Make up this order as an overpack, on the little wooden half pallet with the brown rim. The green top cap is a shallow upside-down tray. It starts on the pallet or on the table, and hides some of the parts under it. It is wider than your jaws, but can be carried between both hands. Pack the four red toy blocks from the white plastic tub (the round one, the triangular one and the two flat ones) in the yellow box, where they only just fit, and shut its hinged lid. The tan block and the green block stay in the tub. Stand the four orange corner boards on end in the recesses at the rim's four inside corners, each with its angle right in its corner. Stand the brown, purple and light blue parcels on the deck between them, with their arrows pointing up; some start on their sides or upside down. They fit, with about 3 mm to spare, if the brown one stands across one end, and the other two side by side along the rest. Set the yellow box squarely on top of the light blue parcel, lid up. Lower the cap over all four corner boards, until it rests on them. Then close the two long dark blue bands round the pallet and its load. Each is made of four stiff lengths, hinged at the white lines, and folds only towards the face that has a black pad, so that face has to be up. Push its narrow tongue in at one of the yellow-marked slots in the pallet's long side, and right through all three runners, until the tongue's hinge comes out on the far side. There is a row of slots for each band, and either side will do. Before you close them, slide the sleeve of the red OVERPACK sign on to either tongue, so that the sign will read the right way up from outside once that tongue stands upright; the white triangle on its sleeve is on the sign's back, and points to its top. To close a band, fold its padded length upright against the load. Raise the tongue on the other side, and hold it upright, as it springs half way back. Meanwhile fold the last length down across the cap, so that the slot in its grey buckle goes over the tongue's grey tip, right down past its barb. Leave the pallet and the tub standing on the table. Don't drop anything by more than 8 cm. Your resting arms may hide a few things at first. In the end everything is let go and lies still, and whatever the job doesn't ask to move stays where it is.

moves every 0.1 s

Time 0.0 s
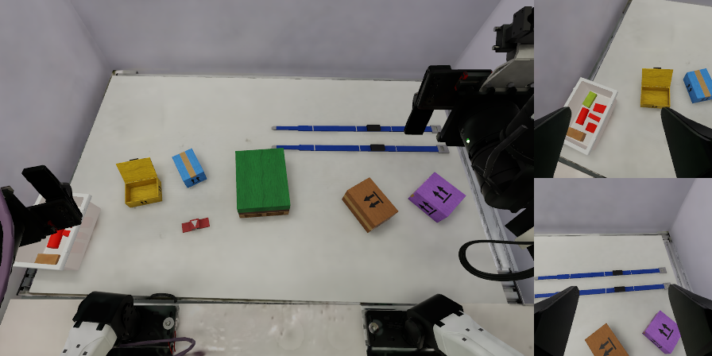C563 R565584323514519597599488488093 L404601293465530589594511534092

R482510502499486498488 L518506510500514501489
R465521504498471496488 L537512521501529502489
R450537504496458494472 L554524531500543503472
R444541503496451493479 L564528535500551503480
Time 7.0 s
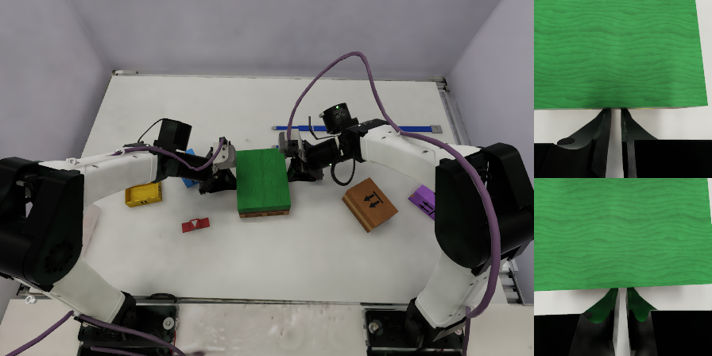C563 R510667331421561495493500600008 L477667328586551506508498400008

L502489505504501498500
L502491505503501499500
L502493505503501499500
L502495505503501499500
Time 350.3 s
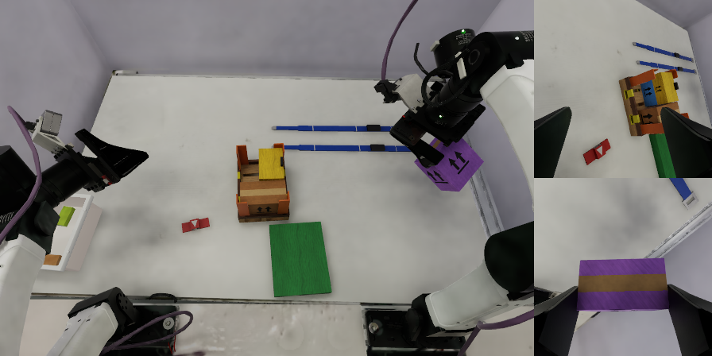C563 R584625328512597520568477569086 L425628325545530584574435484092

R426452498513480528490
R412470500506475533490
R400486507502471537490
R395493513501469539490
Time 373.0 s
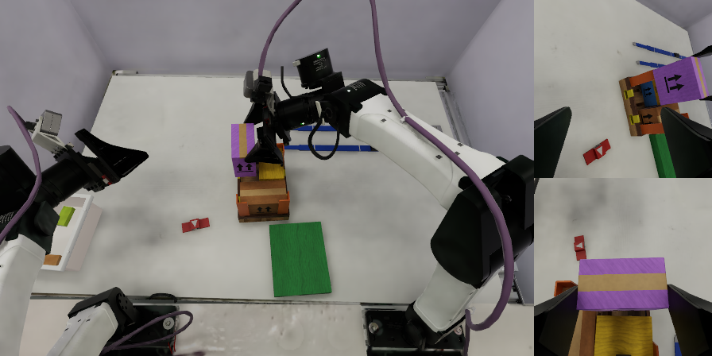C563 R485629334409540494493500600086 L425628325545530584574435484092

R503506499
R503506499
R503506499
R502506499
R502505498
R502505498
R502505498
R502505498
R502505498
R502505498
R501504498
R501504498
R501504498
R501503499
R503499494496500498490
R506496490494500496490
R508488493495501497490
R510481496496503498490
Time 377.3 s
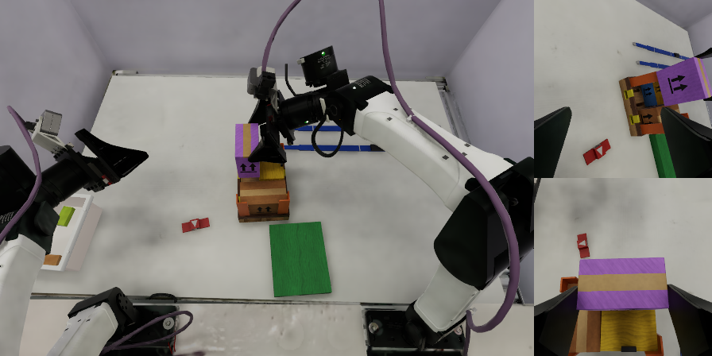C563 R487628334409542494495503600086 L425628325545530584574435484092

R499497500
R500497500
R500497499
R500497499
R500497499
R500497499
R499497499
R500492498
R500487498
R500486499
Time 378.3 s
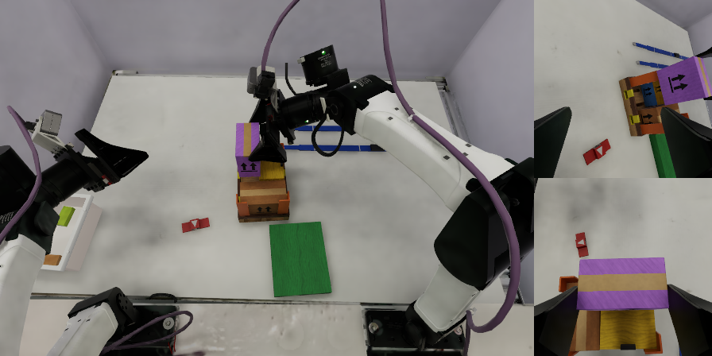C563 R488628334410543496497504600086 L425628325545530584574435484092

R499486499
R498487500502499502490
R496487501503499503490
R496487501503498504490
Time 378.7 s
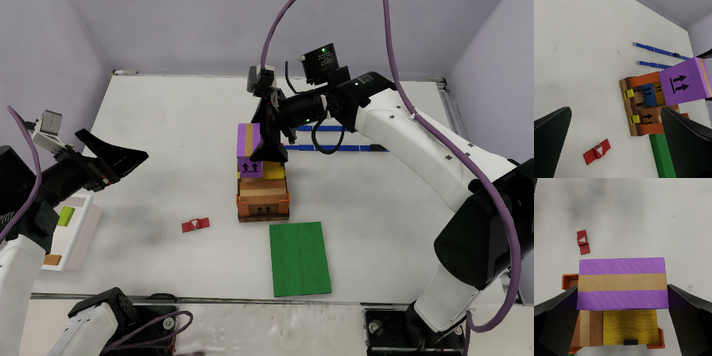C563 R489628333411545496498505600086 L425628325545530584574435484092

R496487501503498504490
R496487501503498504490
R496487501503498504490
R496488501504498504490
R496490501503498504490
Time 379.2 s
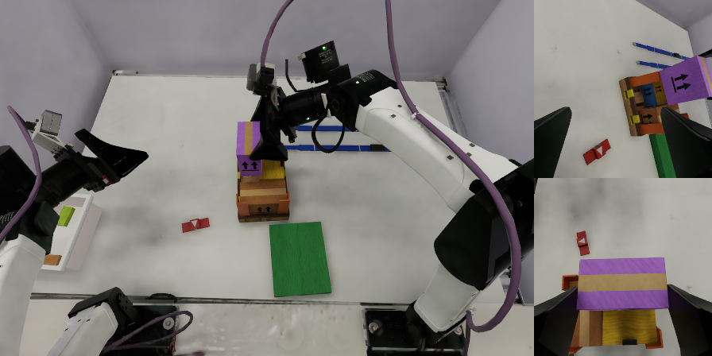C563 R488627334410544496498504600086 L425628325545530584574435484092

R497492500503499503490
R497492500502499503490
R497493500502499503490
R498494498501499502490
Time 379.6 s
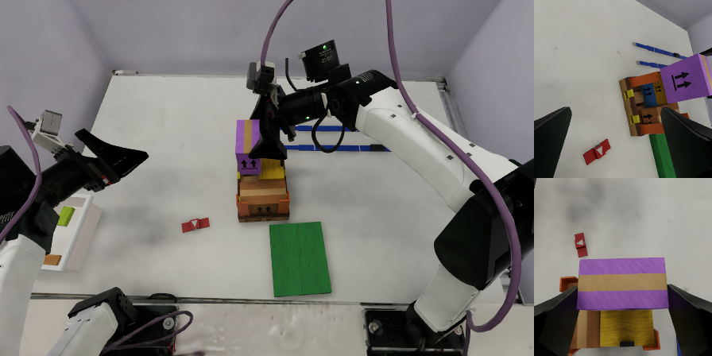C563 R488626334410543497498503600086 L425628325545530584574435484092

R498495498
R499497497
R499498497
R499499498
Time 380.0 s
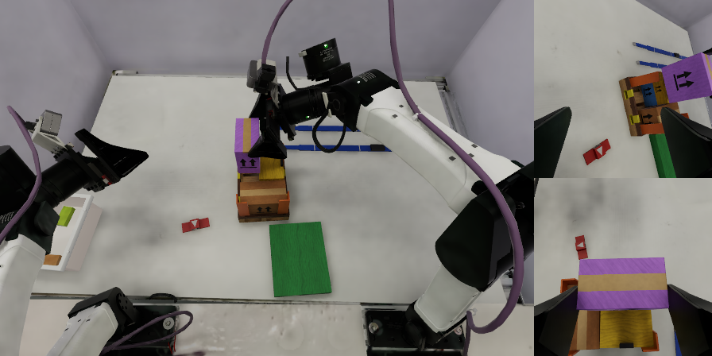C563 R488625334409542497497502600086 L425628325545530584574435484092

hold
hold
R500502500
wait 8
R502504499
R503507499
R505509498499500499490
R505512497
R507510497500501500490
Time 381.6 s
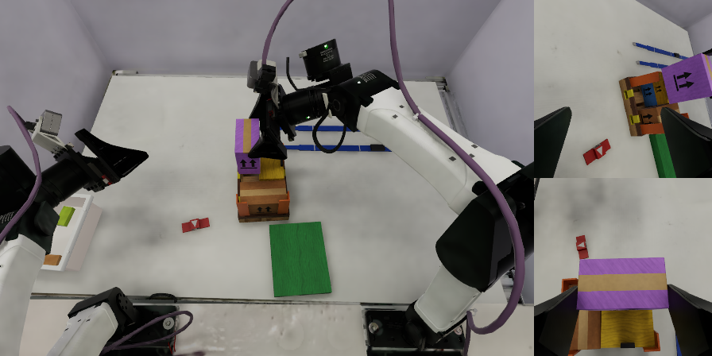C563 R488626334409542496497503600086 L425628325545530584574435484092

R509506498502501501490
R511502498503502501490
R512498499503502501490
R511500498502502501490
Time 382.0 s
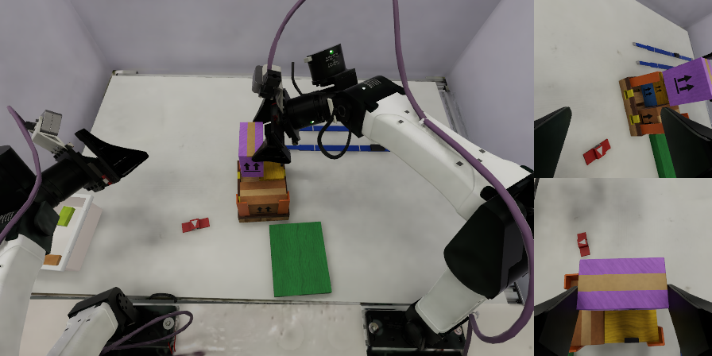C563 R490626332409542498498502600086 L425628325545530584574435484092

R510506499
R508511499
R507514499
R506514499
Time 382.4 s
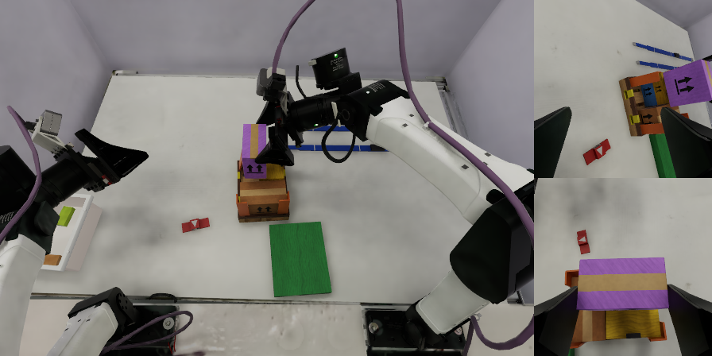C563 R491627332409542498499502600086 L425628325545530584574435484092

R505511499
R504509500500501500490
R504509500
R504508500
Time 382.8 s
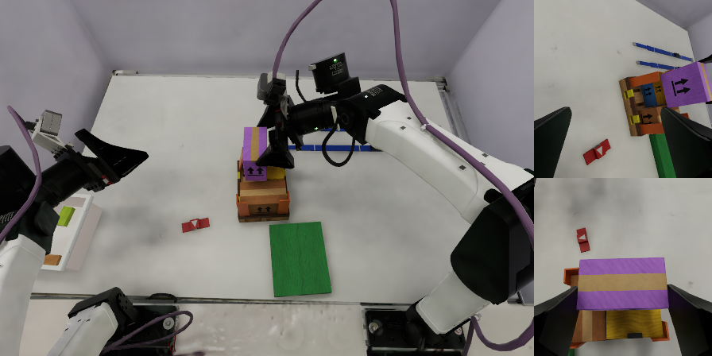C563 R492629331409542498499502600086 L425628325545530584574435484092

R504507500
R504505500
R504504501
R504505500
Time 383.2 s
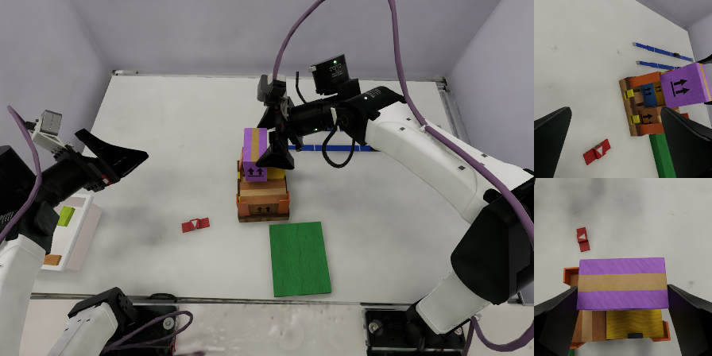C563 R492630331409542498499502600086 L425628325545530584574435484092

R504505500
R503504500
R502502501
hold
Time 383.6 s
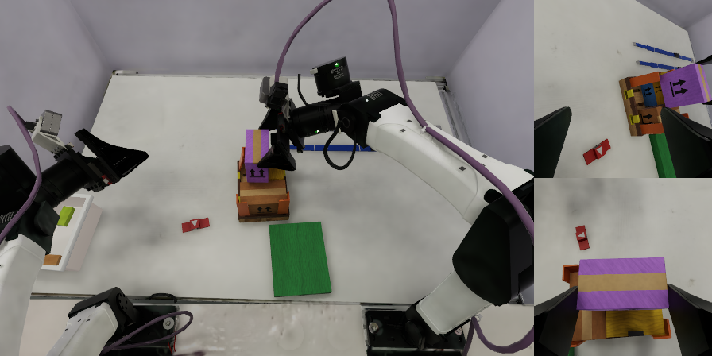C563 R493631331409542499500502600086 L425628325545530584574435484092

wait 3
R498498499500499500490
R495497499
R493495499501498500490
R491493499502498501490
R489491499502497501490
R490490500502497501490
R487491501502497501490
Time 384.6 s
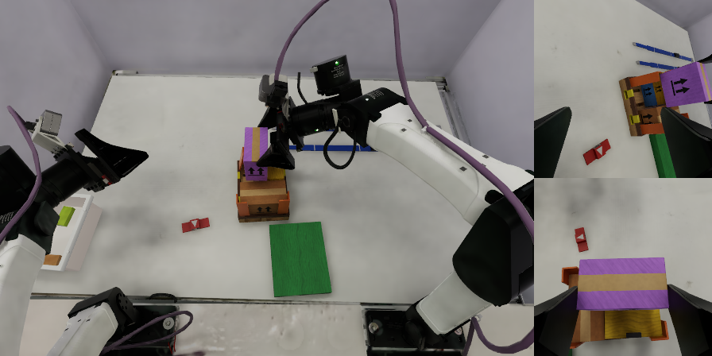C563 R492629332409541499499501600086 L425628325545530584574435484092

R486495501502497501490
R488500501
R487504502499497499490
R487506505
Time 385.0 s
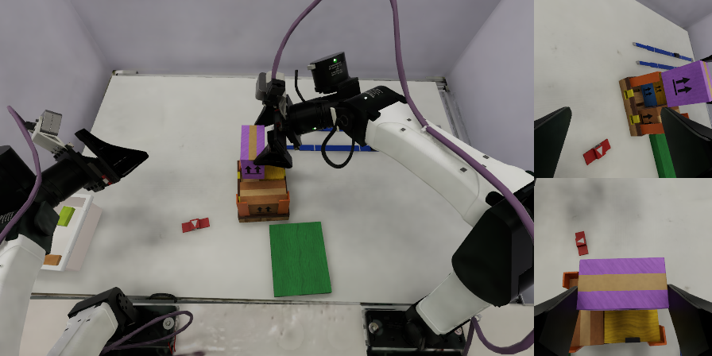C563 R490627332409540499498499600086 L425628325545530584574435484092

R488507505
R490513503497498498490
R492515502497498498490
R492516502497498498490
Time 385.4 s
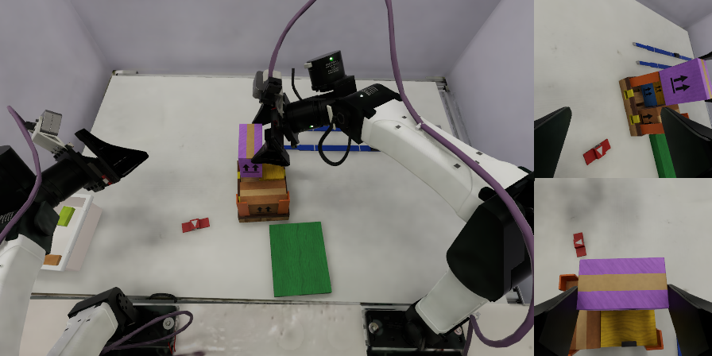C563 R489628333409541498498499600086 L425628325545530584574435484092

R492513502497498498490
R492511501498498498490
R493510501498498498490
R493511501498498498490
R493511501498498498490
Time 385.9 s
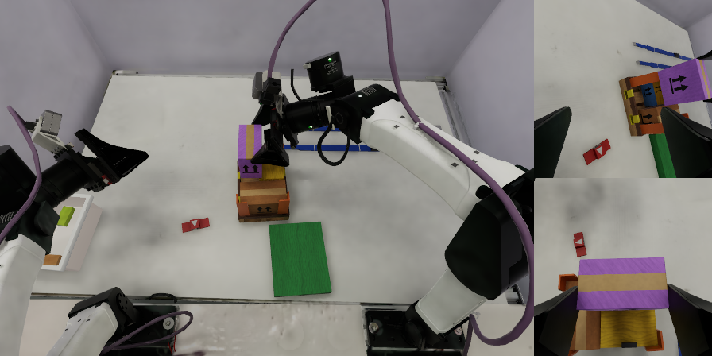C563 R489629333409541498497500600086 L425628325545530584574435484092

R493511501498498498490
R495510501498499498490
R498510499498500498490
R501509500498501498490
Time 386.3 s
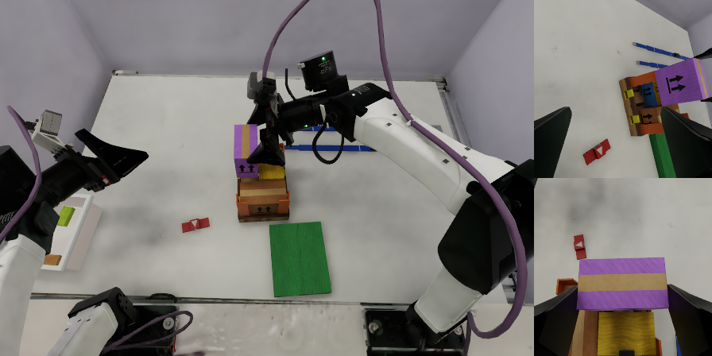C563 R487629333408540496495500600086 L425628325545530584574435484092

R502508500498501497490
R502508500498501498490
R502508500498501498490
R503508499497501498490
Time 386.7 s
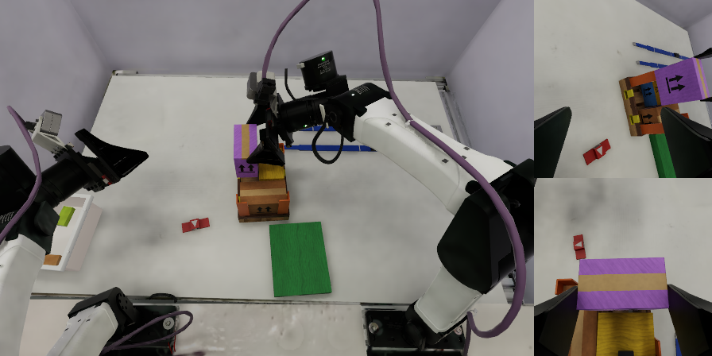C563 R486629333408540496495499600086 L425628325545530584574435484092

R503508499497501498490
R503507499497501498490
R502507499497501498490
R502507499497501498490
R502507499497501498490
R502507498497501498490
R502506498498501498490
R502506498498501498490
R502506499498501498490
R502506499498501498490
R502505498
R502505498
R502504497495501497490
R502504495493501495490
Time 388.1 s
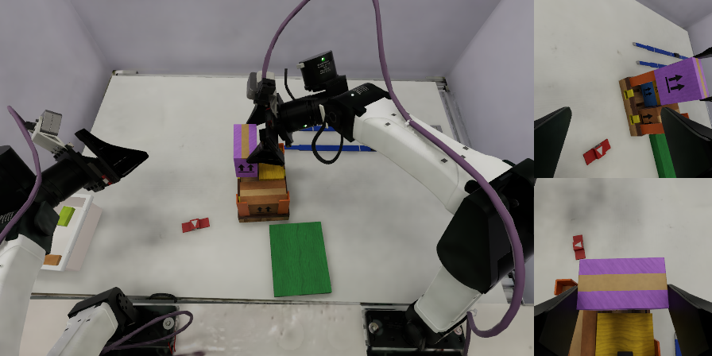C563 R486629334408540496495499600086 L425628325545530584574435484092

R501500495493501495490
R501496497493501495490
R501490497494501496490
R500485496495501497490
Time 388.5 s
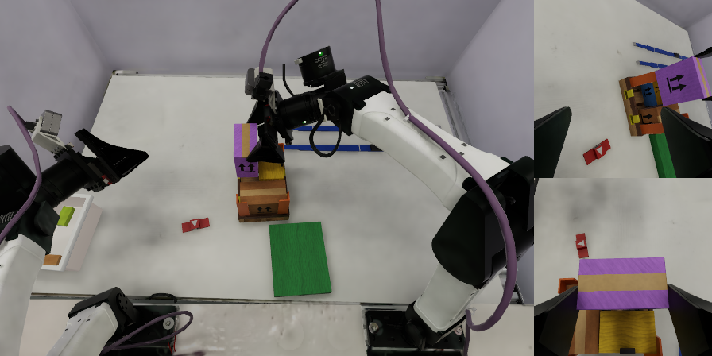C563 R487628334410543494496504600086 L425628325545530584574435484092

R502476498499501500490
R503468501504500503490
R501469503506500504490
R500470503507500505490
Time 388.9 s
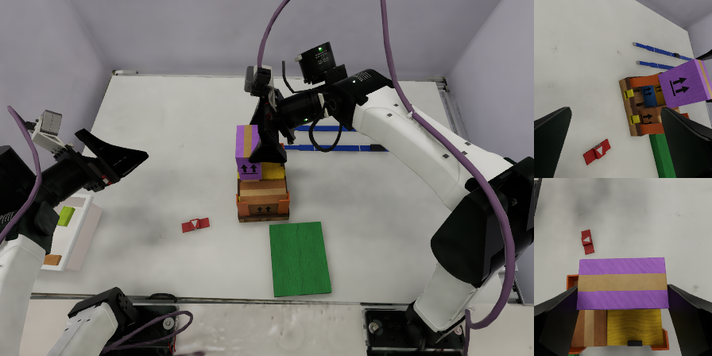C563 R488628332411546494497508600086 L425628325545530584574435484092

R498471503507499505490
R497471504508499506490
R497471504508499506490
R497471505508499506490
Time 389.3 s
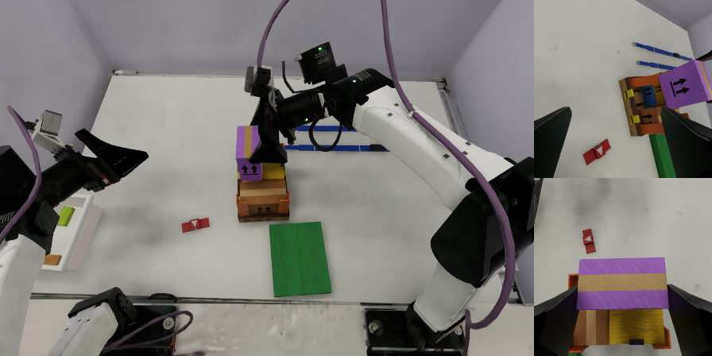C563 R488628332412546493497509600086 L425628325545530584574435484092

R497472505508499506490
R496472505508499506490
R495473506509499507490
R496477505508499506490
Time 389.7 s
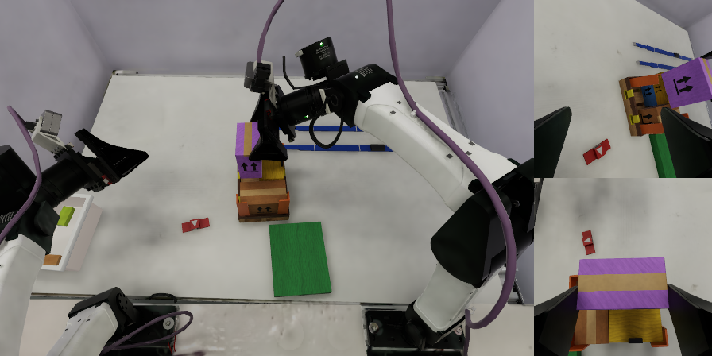C563 R488625333411546494498508600086 L425628325545530584574435484092

R497482503507498505490
R498485502505498505490
R498489501504499504490
R499493500502499503490
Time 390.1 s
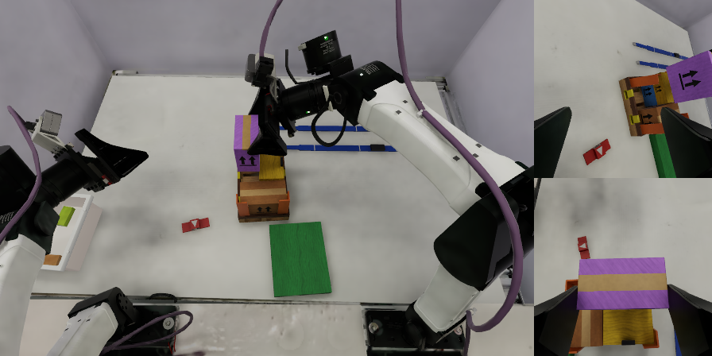C563 R488621334410543497498502600086 L425628325545530584574435484092

R499498498
R499503497
R500506497
R500507498
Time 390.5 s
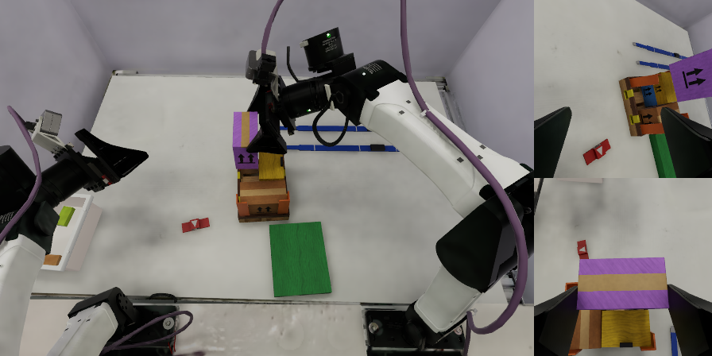C563 R487619334409541497497500600086 L425628325545530584574435484092

R500507498
R501507499
R501507499
R501506499
R500505499
